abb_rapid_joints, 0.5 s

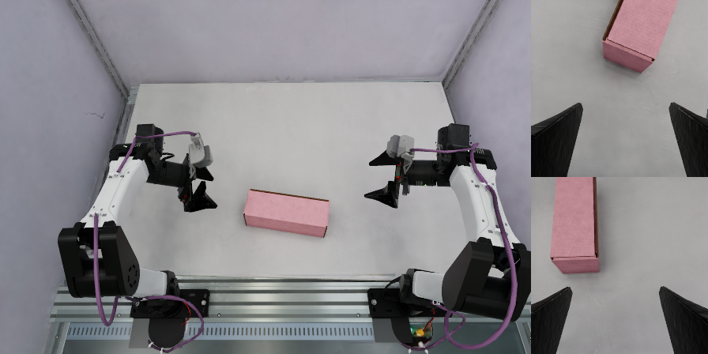R joints -11 74 59 -63 -69 -82, 254 -206 198, 26 90 -36, 97 -24 9, 84. L joints 1 80 62 -62 56 71, 251 190 157, 11 -83 -54, -97 -21 12, 84. Camera -167 21 946, 50 4 -87, 0 -100 -4
T_ROB_R: MoveAbsJ [-11.1,73.6,59.2,-63.1,-68.8,-82.3], vmax, fine, tool0;
T_ROB_R: g_MoveTo 84.1;
T_ROB_L: MoveAbsJ [1.5,80.4,61.8,-62.3,56.2,71.2], vmax, fine, tool0;
T_ROB_L: g_MoveTo 84.1;

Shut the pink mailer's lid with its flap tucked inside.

T_ROB_R: MoveAbsJ [-11.7,73.3,60.0,-66.5,-71.4,-83.8], vmax, fine, tool0;
T_ROB_R: g_MoveTo 84.9;
T_ROB_L: MoveAbsJ [3.1,78.2,61.7,-61.4,52.0,64.1], vmax, fine, tool0;
T_ROB_L: g_MoveTo 85.1;
